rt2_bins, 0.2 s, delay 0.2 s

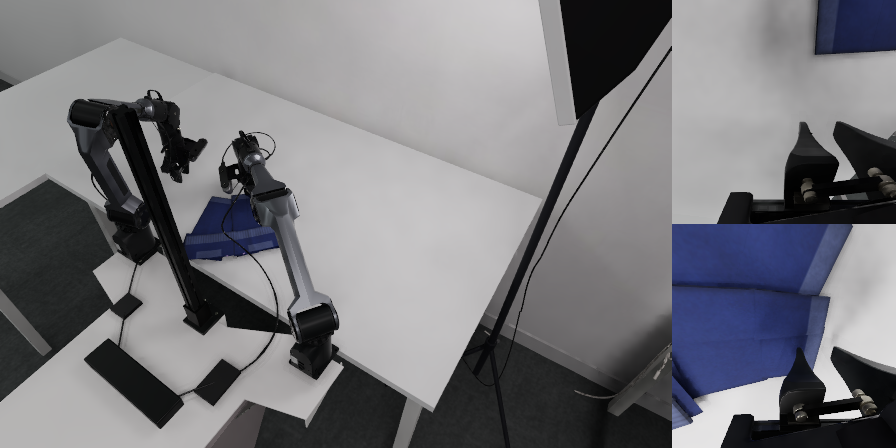R 328 173 22, 18 19 -96, 65 71 27, 39. L 227 361 69, -2 0 -100, -95 -32 2, 36. Camera -423 -622 1002, 58 37 -73, 55 -83 1

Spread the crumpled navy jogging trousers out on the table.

0 128 128 126 128 128 127 158 128 128 128 128 128 128 162
